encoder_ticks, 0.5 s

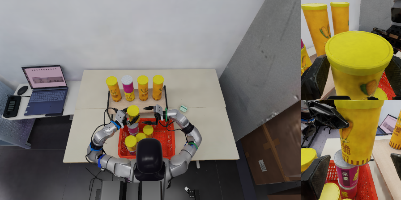R joints -68 -51 26 -8 70 40 42, 290 27 276, 6 98 -18, 100 -6 0, 80. L joints -43 67 16 -30 -101 58 2, 296 88 312, 67 -73 -11, -74 -68 -1, 66. Camera -129 11 1174, 50 -2 -86, -3 -100 1
1275,1467,2345,1954,2846,2500,2529,80,1553,2815,2228,1712,898,2709,2075,66

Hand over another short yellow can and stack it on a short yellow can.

1216,1601,2402,1984,2825,2511,2418,80,1554,2815,2228,1712,898,2708,2075,54
